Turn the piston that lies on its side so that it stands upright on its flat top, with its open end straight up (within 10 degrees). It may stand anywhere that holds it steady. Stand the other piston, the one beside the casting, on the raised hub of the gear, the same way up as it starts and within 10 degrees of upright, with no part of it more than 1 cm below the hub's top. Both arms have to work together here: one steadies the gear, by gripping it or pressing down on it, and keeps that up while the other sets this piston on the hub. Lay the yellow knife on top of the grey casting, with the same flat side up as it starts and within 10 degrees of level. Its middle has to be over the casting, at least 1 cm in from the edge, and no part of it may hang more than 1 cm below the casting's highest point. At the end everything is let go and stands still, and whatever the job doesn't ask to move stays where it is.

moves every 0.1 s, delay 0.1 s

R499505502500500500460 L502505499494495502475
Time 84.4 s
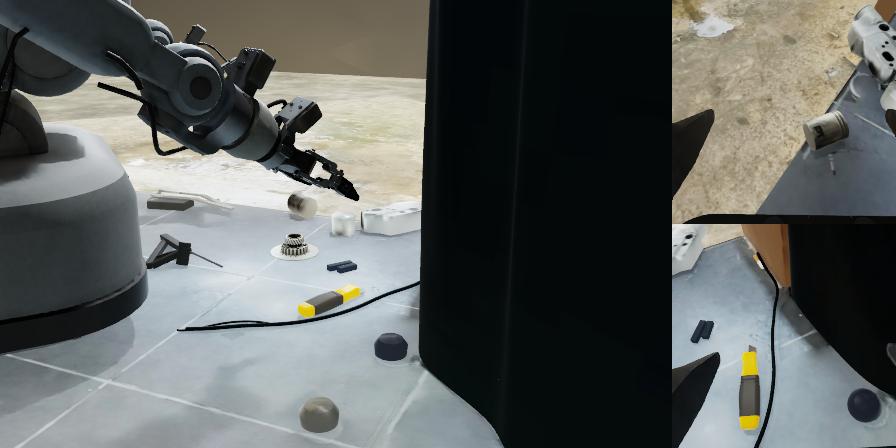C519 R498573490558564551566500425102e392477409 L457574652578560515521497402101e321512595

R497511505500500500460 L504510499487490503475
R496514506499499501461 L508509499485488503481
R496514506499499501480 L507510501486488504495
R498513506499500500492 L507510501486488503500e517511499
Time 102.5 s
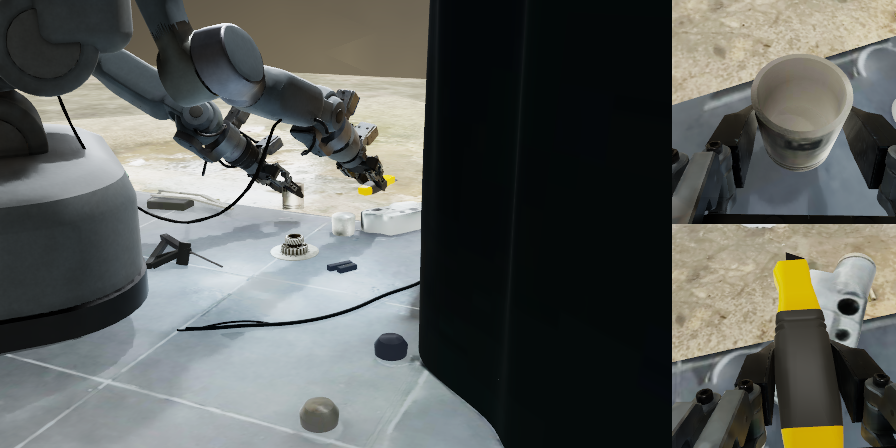C519 R521604608541570558583498444034e453525486 L476614629559567546568489428050e353520616

R502499498
R503500498
R502500499
hold
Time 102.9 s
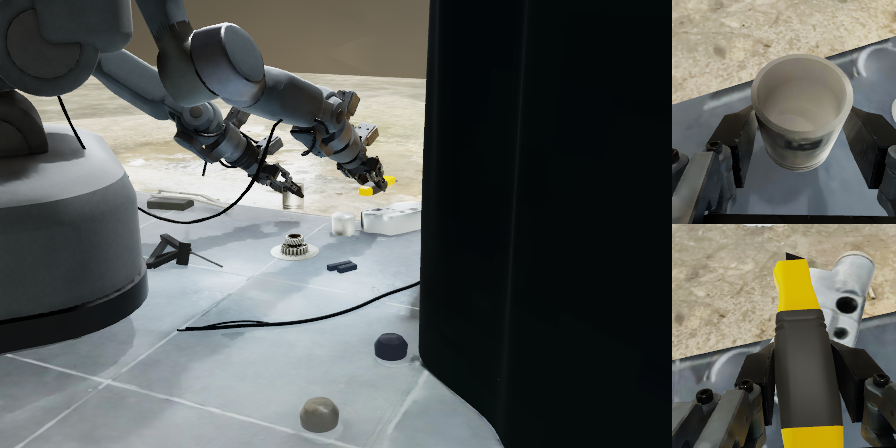C519 R521604608541570558583498444034e453524487 L476614629559567546568489428050e353520616

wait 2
R510507507 L500506500505503499490
R516514513501501500490 L500512500508505499490
R516515515 L497517498508505501490
R508511508 L498510500504503501490
R506511504e512493511 L500507500503502500490
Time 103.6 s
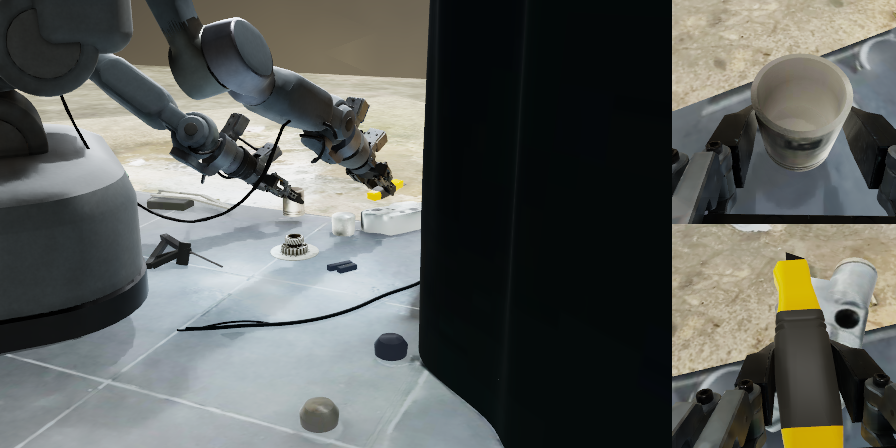C519 R526608612542569559582499443034e456523493 L476618629562562548564496423050e355521615

R505512505499500501490e513493511 L500506501504502499490
R505512505 L499509499503502500490
R503509505 L499508499502502501490
R501508504 L500504501502502500490
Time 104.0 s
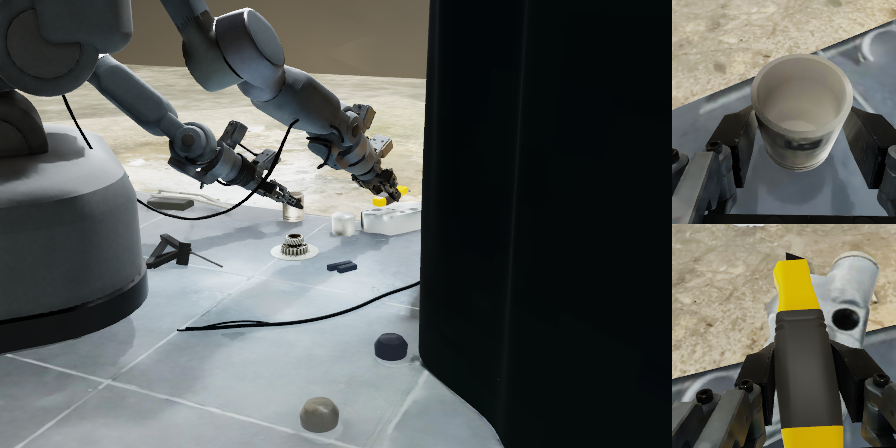C519 R529612614542570558582499442034e459521498 L476620629564559549562499422050e356522614

R500505502 L500502500
R499505502 L499504500
R498506502e507496504 L500505500
R498507502e508495504 L500505500
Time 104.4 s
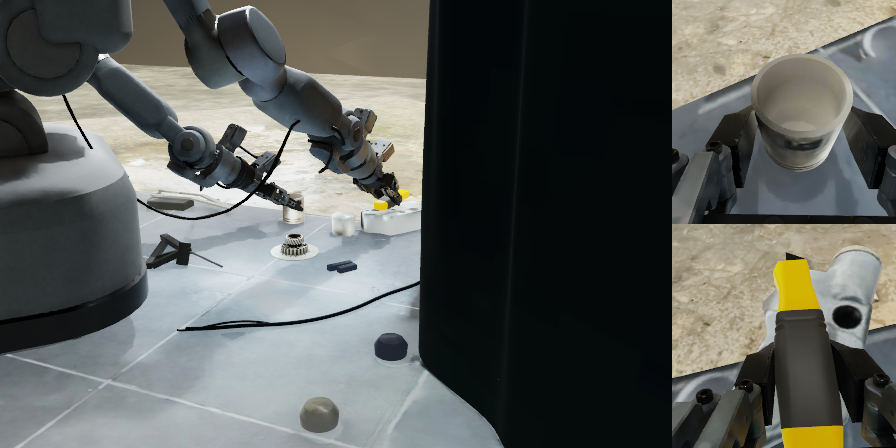C519 R529614614541570558581500442034e459520500 L476622629564558549561500421050e357522614

R500507500 L500505499
R500506499 L500503499
R497503501500500500525 L500502499500500500527
R498500502500500500525 L499502499500500501527
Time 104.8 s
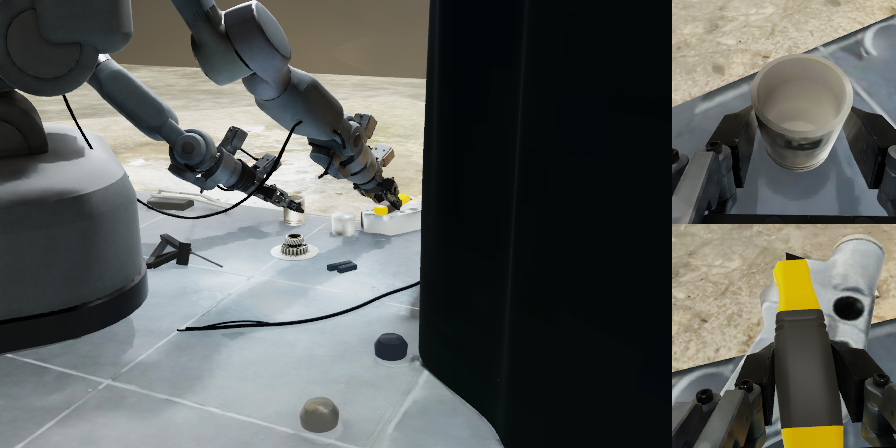C519 R529617614542570558582499442035e461519501 L476623629565558550561500421052e357523613

R498500502500500500520 L499502499500500501523
R497500502500500500505 L499501500500500500507
R497500502
R498501501
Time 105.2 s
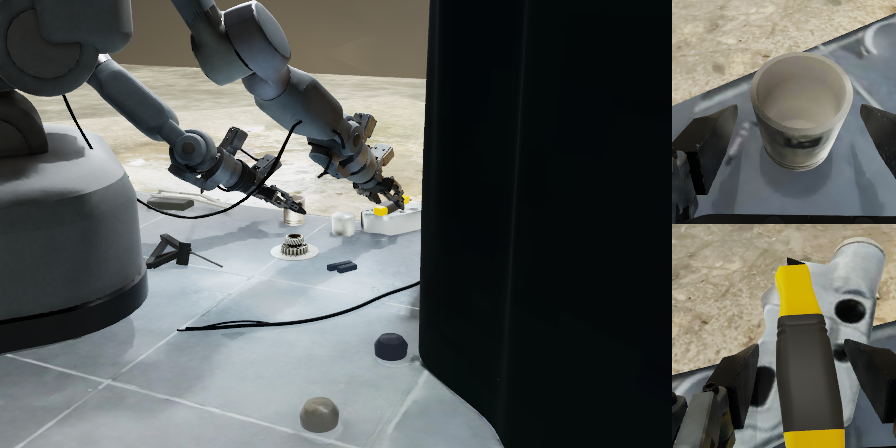C519 R529616615542570558581499442057e461519502 L476623629564558550561500421076e358523613

R498502500
hold
hold
hold
